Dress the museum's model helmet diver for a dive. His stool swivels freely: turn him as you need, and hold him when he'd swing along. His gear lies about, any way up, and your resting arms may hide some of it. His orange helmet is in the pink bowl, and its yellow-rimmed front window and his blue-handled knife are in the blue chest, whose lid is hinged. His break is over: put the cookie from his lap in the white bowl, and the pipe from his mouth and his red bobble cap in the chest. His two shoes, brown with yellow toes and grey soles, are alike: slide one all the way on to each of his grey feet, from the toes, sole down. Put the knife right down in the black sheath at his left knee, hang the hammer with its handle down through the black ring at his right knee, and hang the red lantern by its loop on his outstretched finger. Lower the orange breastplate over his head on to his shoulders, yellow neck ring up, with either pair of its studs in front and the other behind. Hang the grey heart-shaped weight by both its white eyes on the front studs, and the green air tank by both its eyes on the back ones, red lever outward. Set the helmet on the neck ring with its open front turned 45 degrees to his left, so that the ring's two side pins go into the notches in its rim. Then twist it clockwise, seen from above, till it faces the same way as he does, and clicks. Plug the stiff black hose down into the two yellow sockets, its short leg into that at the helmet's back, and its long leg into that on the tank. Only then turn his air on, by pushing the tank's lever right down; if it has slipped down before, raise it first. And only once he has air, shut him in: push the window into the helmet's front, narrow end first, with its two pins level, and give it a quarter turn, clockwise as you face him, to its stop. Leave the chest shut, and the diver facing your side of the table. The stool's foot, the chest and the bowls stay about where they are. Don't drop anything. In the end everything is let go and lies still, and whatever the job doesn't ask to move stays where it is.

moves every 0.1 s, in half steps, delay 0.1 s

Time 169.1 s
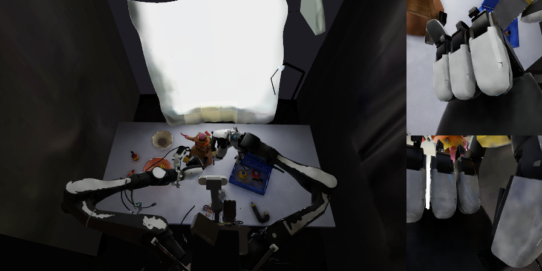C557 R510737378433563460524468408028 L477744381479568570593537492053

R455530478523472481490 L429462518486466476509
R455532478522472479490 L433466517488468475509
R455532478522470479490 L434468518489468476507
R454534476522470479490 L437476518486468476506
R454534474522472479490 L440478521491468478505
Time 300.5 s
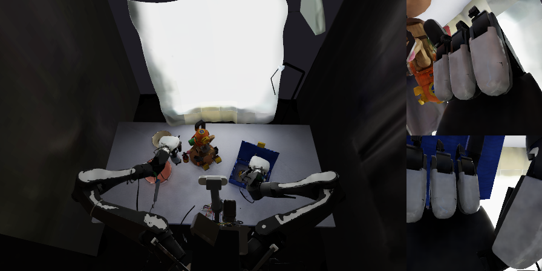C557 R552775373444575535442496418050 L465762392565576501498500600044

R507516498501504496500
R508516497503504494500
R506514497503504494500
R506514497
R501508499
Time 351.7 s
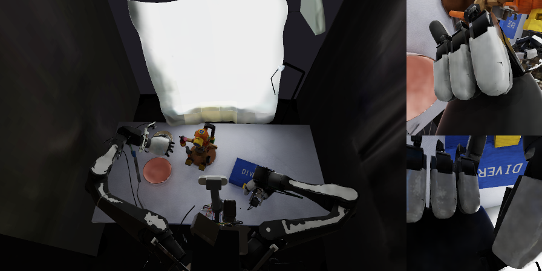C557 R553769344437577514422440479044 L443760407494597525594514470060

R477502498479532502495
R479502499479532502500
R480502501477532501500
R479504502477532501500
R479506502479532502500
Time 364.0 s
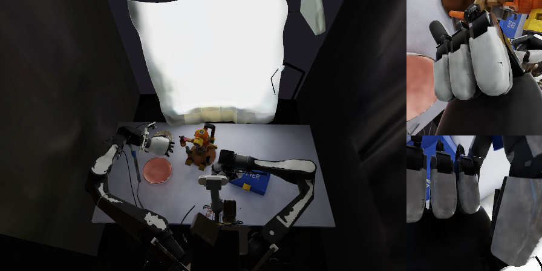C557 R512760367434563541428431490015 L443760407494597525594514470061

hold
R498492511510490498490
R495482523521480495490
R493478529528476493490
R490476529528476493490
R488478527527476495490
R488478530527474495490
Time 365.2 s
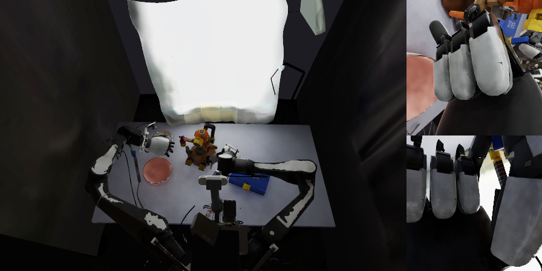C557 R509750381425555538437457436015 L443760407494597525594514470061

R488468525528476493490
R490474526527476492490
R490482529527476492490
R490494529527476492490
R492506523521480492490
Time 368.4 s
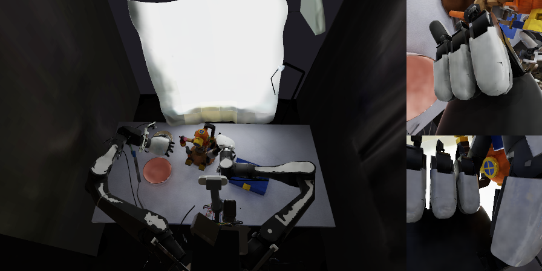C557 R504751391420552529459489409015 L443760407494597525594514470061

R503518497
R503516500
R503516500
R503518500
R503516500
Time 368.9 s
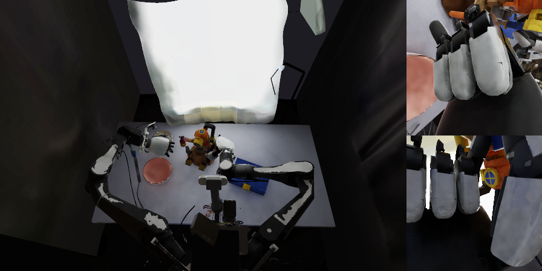C557 R504755391420553529460488409015 L443760407494597525594514470061

R503516500
R501516499
R503514500
R503516500
R501516501
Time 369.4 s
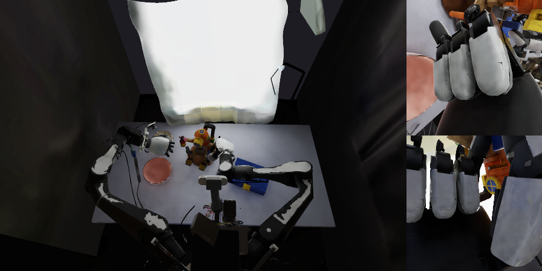C557 R504758391420553529460488409015 L443760407494597525594514470061

R501516499
R501508499
R503504500
hold
hold
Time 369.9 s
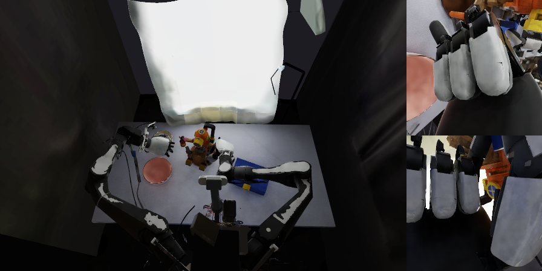C557 R504760391420553529460488409015 L443760407494597525594514470061

R507500504499492499490
R512500505499484499490
R517500511500478500490
R525500515500476500490
R529500516501476499490
R530500517501478499490
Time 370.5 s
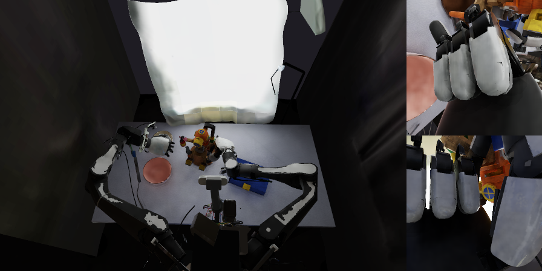C557 R505760391416552511479487403015 L443760407494597525594514470061

R528500517501484499490
R525500517501486499490
R520500516501482499490
R518500513500488500490
R518500513501492499490
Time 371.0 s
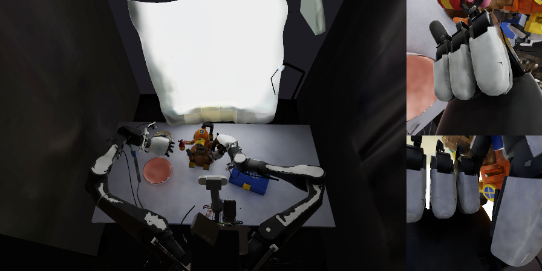C557 R508760394415552498494487401015 L443760407494597525594514470061

R516500512501488499490
R512500511501492499490
R512500508
R509500505
R506500503
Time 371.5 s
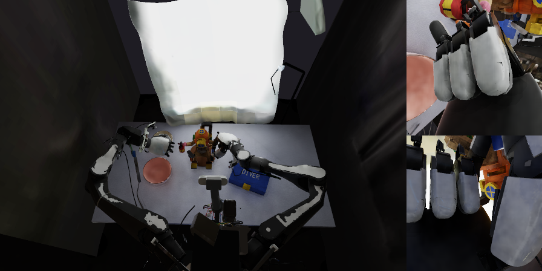C557 R509760395415552494499488401015 L443760407494597525594514470061

R504500504
R506500503
R506500503
R504500504
hold
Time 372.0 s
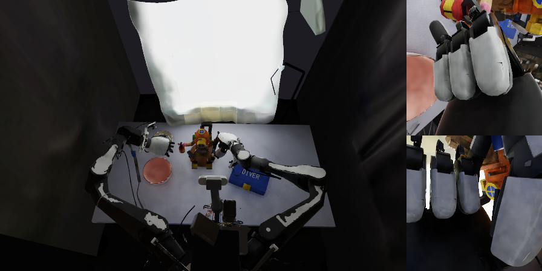C557 R510760395415553495499488401015 L443760407494597525594514470061

hold
hold
hold
R500500500500500500519
R500500500500500500519
R499500499500500500516
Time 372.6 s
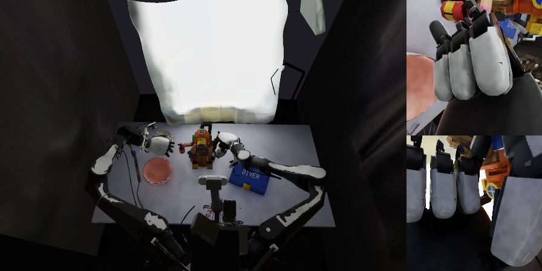C557 R510760396415553495499488401017 L443760407494597525594514470061

R497500497499500501510
R497500497499498501507
R497498497499498501506
R499500499500500500505
R499500499500500500505
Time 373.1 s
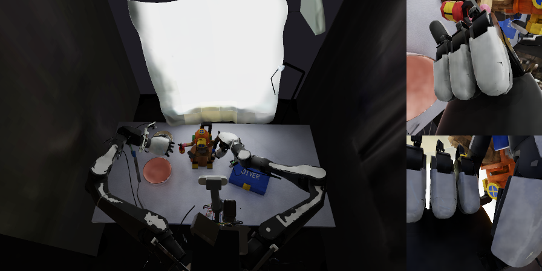C557 R511760396415553495499488401023 L443760407494597525594514470061

R510494498500500500505
R520486499500500500505
R539478490500500500511
R550470478500500500511
R549474458500502500527
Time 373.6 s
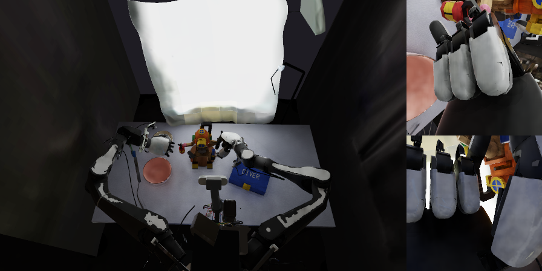C557 R516758394416554494499488401027 L443760407494597525594514470061

R539480449501502501525
R528488447500500500520
R519496468499500499512
R513498474500500500525
R512498473500500500523
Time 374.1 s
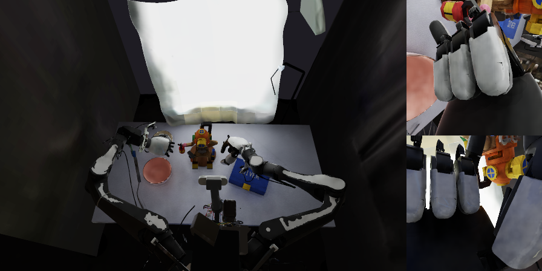C557 R521754385415553495499488401047 L443760407494597525594514470061

R513498471500500497518
R510498477499500499511
R508498480500500500508
R508498483500500500507
R506498481500500500506
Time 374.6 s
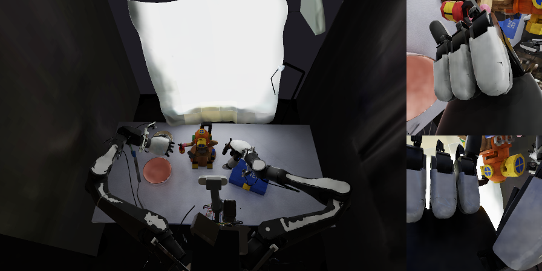C557 R523754380415553495499488401063 L443760407494597525594514470061

R508498483500500500505
R506500484501500499505
R504500490501500499505
R501500496500500500505
R501500499500500500505
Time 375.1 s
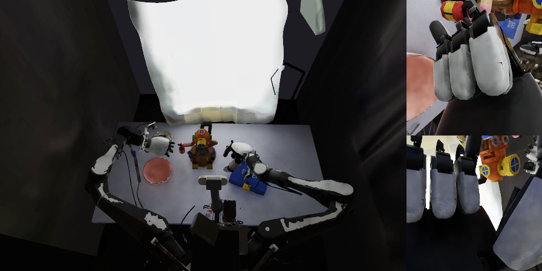C557 R525754377415553495499488401064 L443760407494597525594514470061

hold
hold
hold
hold
hold
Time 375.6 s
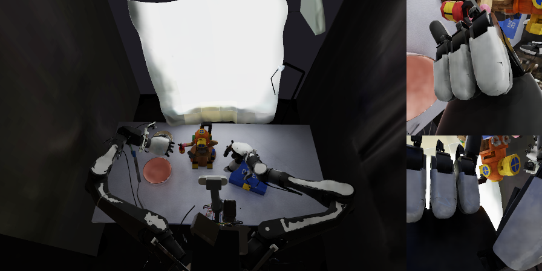C557 R525754377415553495498488401064 L443760407494597525594514470061

hold
hold
hold
hold
hold
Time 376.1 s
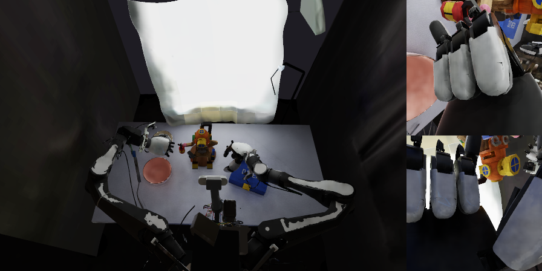C557 R525754377415553495499488401064 L443760407494597525594514470061

hold
hold
hold
hold
hold
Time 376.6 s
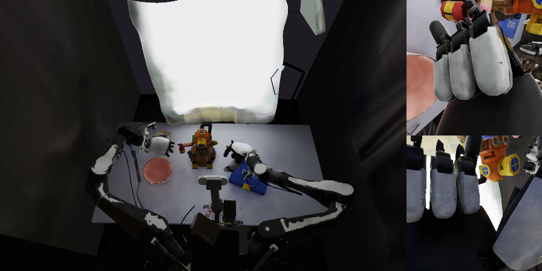C557 R525754377415553495499488401064 L443760407494597525594514470061

done
